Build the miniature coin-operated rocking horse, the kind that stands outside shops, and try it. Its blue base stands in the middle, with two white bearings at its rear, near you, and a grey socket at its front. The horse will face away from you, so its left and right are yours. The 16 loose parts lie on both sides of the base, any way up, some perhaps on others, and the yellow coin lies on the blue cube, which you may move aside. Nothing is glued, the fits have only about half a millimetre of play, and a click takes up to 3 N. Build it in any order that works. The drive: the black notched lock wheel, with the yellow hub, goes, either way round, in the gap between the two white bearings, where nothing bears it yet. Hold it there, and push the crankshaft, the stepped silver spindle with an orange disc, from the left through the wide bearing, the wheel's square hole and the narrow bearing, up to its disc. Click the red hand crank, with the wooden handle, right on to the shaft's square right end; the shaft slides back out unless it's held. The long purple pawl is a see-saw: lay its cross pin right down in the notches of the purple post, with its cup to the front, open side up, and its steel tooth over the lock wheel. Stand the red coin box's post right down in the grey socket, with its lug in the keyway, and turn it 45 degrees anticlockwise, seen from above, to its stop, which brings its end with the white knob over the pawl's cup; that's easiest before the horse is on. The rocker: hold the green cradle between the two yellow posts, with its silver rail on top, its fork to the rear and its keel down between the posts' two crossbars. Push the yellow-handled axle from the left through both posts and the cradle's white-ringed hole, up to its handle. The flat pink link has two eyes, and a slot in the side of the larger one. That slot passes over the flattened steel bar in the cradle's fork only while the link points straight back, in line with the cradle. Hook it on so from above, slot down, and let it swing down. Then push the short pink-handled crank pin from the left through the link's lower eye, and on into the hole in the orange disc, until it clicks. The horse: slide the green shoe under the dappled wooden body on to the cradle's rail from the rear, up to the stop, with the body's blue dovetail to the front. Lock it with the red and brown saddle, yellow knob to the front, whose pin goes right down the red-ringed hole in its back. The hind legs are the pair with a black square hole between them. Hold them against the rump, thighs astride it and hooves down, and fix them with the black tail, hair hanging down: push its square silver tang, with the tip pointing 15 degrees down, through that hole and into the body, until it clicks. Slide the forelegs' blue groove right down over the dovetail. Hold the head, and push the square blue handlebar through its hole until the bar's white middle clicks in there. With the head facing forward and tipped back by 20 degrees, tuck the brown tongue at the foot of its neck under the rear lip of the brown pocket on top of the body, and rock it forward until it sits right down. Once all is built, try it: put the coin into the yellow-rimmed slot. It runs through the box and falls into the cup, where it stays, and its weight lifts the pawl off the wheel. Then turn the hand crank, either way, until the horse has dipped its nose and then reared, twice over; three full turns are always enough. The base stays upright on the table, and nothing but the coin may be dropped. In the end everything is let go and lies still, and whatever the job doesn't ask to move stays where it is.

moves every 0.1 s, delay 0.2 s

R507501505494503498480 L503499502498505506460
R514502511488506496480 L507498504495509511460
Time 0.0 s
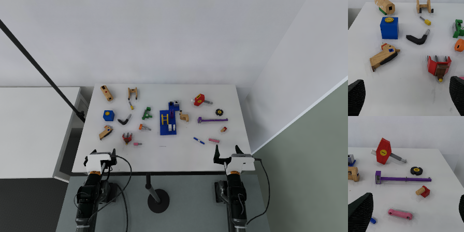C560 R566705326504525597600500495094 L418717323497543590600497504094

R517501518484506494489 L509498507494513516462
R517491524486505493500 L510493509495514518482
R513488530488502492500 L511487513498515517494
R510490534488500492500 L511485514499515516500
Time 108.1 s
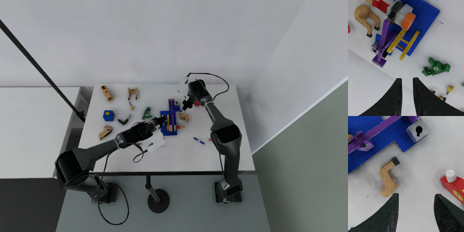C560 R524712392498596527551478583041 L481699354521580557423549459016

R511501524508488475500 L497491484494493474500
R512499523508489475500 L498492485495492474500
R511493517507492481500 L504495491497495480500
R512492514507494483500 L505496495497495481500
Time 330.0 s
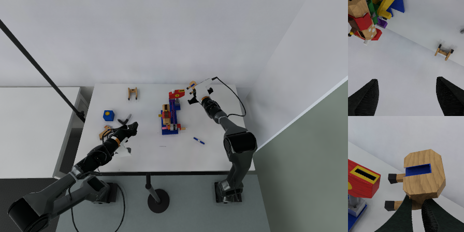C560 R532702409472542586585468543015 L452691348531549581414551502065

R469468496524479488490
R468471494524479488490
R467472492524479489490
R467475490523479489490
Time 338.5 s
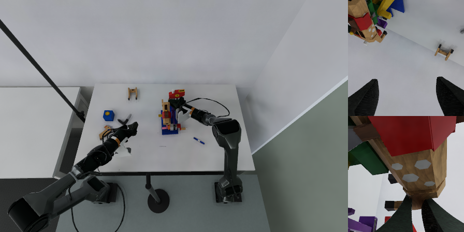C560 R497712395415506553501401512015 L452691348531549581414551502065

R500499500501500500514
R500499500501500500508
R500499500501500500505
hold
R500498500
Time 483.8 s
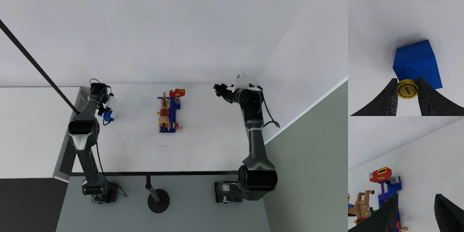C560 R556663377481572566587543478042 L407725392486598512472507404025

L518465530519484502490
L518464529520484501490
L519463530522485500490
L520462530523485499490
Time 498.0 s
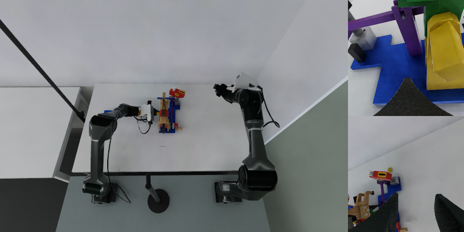C560 R556663377481572566587543478042 L485739392588543520509525404000

L501495503500498497500
L500498502
hold
hold
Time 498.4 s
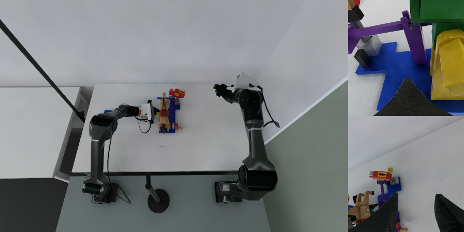C560 R556663377481572566587543478042 L486737393589539522513523404000

hold
L500500496
L502500493
L502500491500501501500
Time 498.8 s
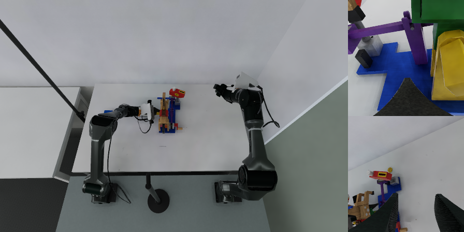C560 R556663377481572566587543478042 L486738392589539522513523404000

L504497491
L503494492
L502494493
L502495492
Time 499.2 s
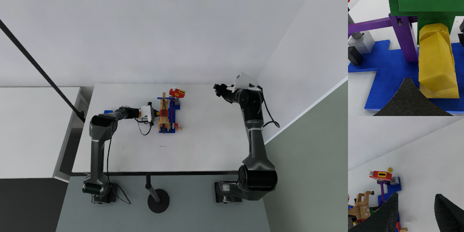C560 R556663377481572566587543478042 L486739389589540521513522403000

L503496490
L504496489
L504497487
L505497485500503500500
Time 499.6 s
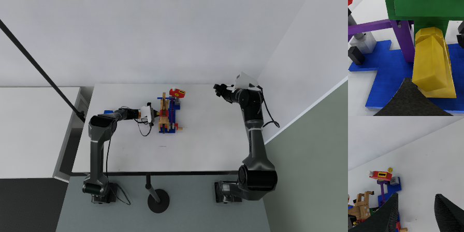C560 R556663377481572566587543478042 L486738389589540524515523404000

L506498483500504500500
L507498482500505500500
L507499481500505500500
L508499483500505500500
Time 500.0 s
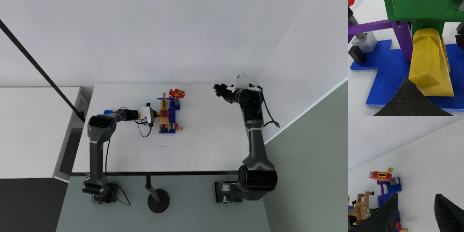C560 R556663377481572566587543478042 L485738388588540525517523404000

L508499485500505500500
L508500486500506500500
L508500486500506500500
L508500486500506500500
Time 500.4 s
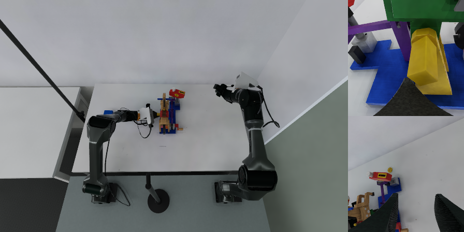C560 R556663377481572566587543478042 L485738387588540526518523404000

L508500487500506500500
L507500489500505500500
L506500491500504500500
L504500495
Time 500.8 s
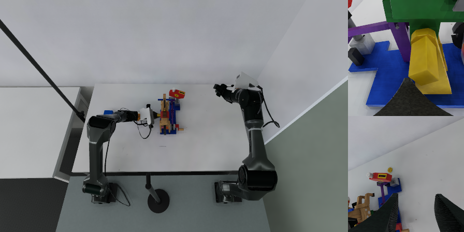C560 R556663377481572566587543478042 L486737385589540523515523404000

L502500498
hold
hold
hold
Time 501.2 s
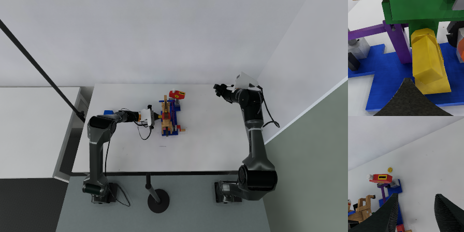C560 R556663377481572566587543478042 L487737383589540521512523403000

R493510507500494498540
R486520515500488495540
R480529521500483493537
R476535523500480492517
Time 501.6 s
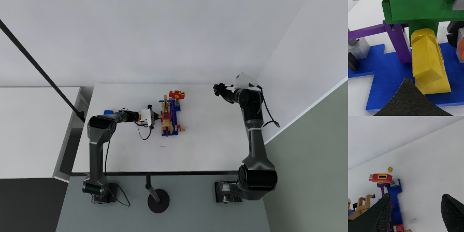C560 R555665378480573566589541481076 L487737383589540521512523403000

R479527517500484494506
R479526516501484494500
R477527516502483493500
R480523513502486494500
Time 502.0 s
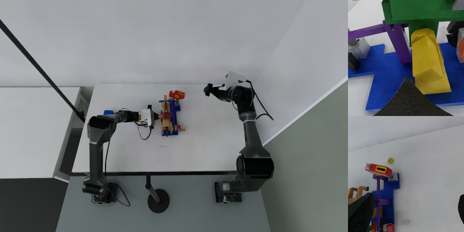C560 R549675385474575560594534499092 L487737383589540521512523403000

R479526513503485494500
R477527514504484494500
R480521511503486495500
R478522512504486494500
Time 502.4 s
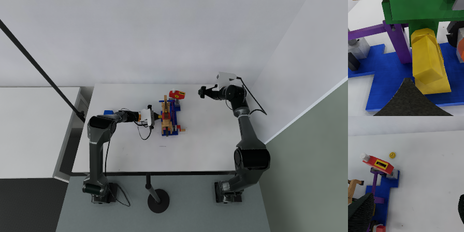C560 R543684390469576557595527516092 L487737383589540521512523403000

R476524514506484492500
R481517511505487494500
R479519511506486493500
R477521512507485492500
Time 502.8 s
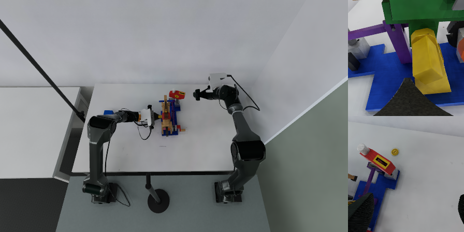C560 R537693395467576555593518532092 L487737383589540521512523403000

R481513509506488494500
R480515509506488494500
R479514509507487494500
R481511511508488494500
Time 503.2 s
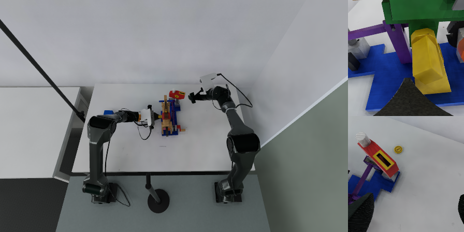C560 R533701399465577554589509545092 L487737383589540521512523403000

R482509510507490495500
R484504510506493497500
R486501509505494498500
R488498507504495498500
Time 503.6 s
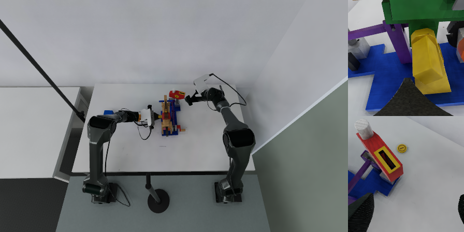C560 R528709403465577554584500555092 L487737383589540521512523403000

R489496505504496499500
R491492501503497500500
R493490502503498500500
R493489503503499501500
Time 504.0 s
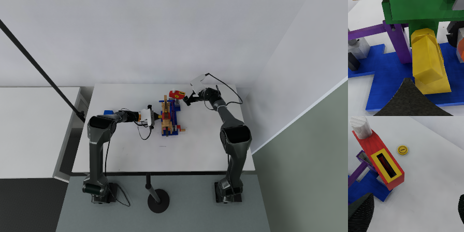C560 R526713405464577554581497558092 L487737383589540521512523403000

R493490504502499501500
R493491504
R494490503
R494489499
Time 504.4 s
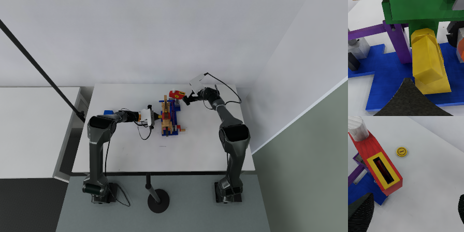C560 R526714408464576554581496559092 L487737383589540521512523403000

R495487497
R495486496
R495486496
R495487496
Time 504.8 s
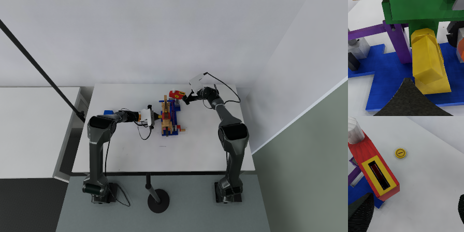C560 R525714409464576554581496559092 L487737383589540521512523403000

R496488496
R498489497
R499493497
R500497498
hold
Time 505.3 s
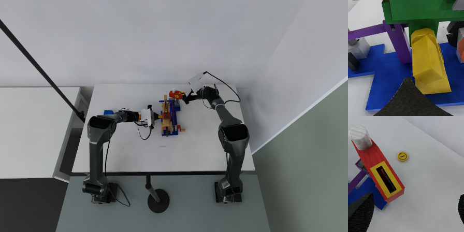C560 R524711408463575555580496559092 L487737383589540521512523403000

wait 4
R501501504
R503501507
R504500510
R506502511
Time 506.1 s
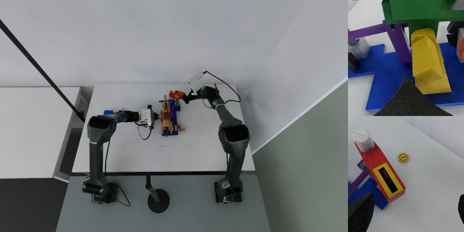C560 R524710408463575555580496560092 L487737383589540521512523403000

R508503511
R509503510
R508503509
R507503509
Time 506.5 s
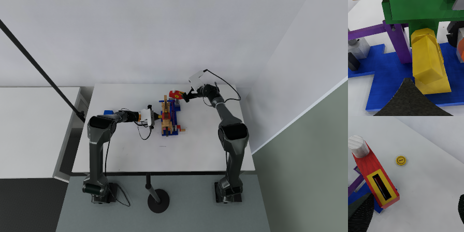C560 R525710411463575555580496560092 L487737383589540521512523403000

R507502509
R507502509
R507502508
R507502507
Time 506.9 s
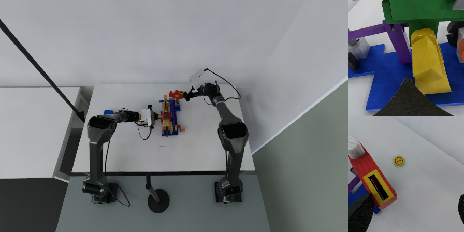C560 R525710412462576554580497560093 L487737383589540521512523403000

R507502507
R507502507
R506502506
R503500504
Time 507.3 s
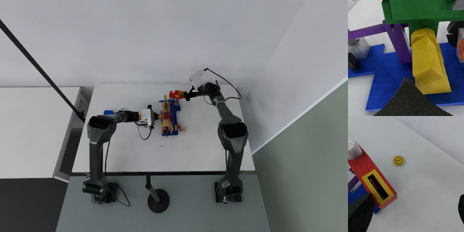C560 R526711413463576553580497560093 L487737383589540521512523403000

R500498502
R499497500
R499498500
R499498500
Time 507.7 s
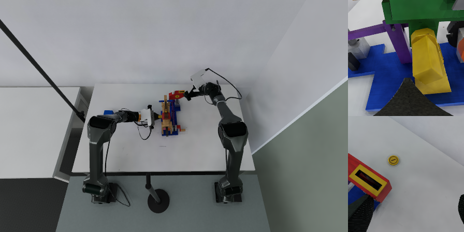C560 R527712414463576554581497559093 L487737383589540521512523403000

R499498500
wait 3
R505499497 L492498506
R511499496 L485495512
R520500495500501500500 L476493514
R527499496 L468491516
R533500504500504501500 L464491518500495500500
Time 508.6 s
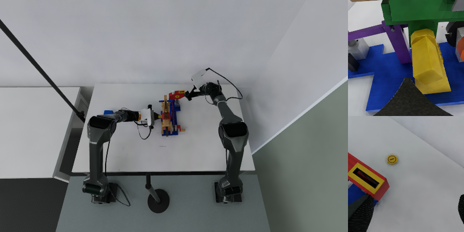C560 R530711413464575555580495560093 L486737383590541518509523403000

R537501511501505501500 L464491520500491500500
R529501510501504501500 L471492519500491500500
R512506520503501504500 L476490516501486499500
R497510530505499507500 L478490514501482499500
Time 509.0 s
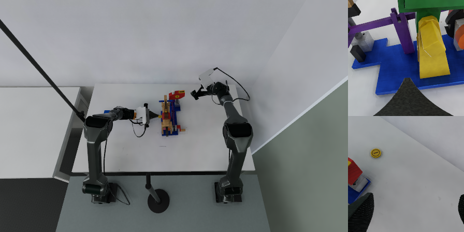C560 R541710416467574558583493556093 L479736385589541519510522403000

R491511531505498508500 L480492514501481499500
R487512532506498509500 L482493517502485500500
R483511533507498510500 L484494516502489500500
R484508528506498509500 L486495515502493500500
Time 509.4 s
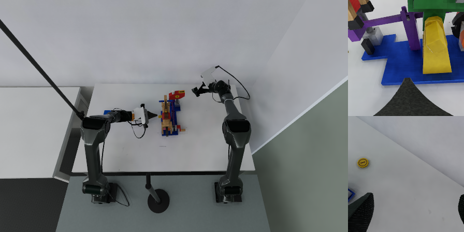C560 R540714426461569562582495557093 L477734385587541529522521405000

R482510527506498510500 L487495514502494500500
R478511528507497510500 L487495513502494500500
R476514528508496509500 L487495513502494500500
R475516525508495508500 L489496511502495500500
